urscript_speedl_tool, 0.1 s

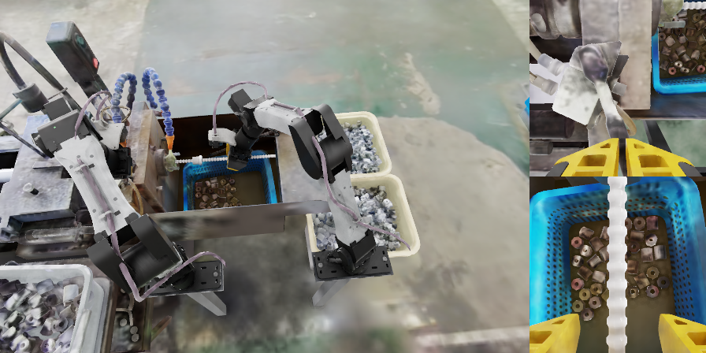R -127 844 533, -53 83 -17, -10 13 99, 45. L -359 658 385, -5 96 27, 100 3 8, 3. Camera 922, -2 87 49, 100 2 0

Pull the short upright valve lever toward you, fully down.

speedl(in_tool([0.010, 0.000, -0.003, -0.02, 0.04, 0.00]), a=5) # right
rq_move(135) # right
speedl(in_tool([0.000, 0.000, 0.000, 0.00, 0.00, 0.00]), a=5) # left
rq_move(246) # left
